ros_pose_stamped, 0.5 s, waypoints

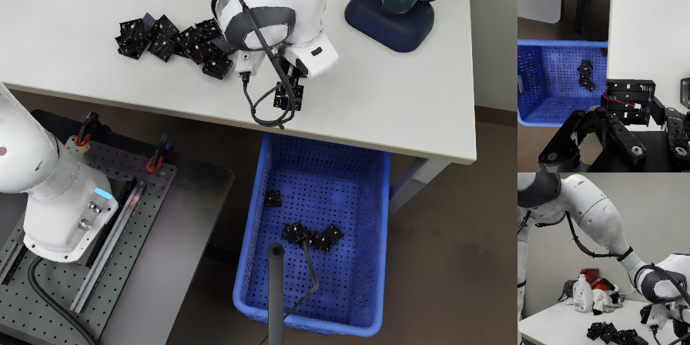R 336 -397 109, 0 0 -100, 99 15 0, 58. Camera -152 -481 831, 37 12 -92, 30 -95 0
pose: {position: {x: 0.3359, y: -0.3974, z: 0.1090}, orientation: {x: 0.651, y: 0.759, z: -0.002, w: 0.000}}
gripper: {position: 0.0584}

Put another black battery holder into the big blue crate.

pose: {position: {x: 0.1940, y: -0.5196, z: 0.1130}, orientation: {x: 0.695, y: 0.719, z: 0.000, w: -0.001}}
gripper: {position: 0.0186}
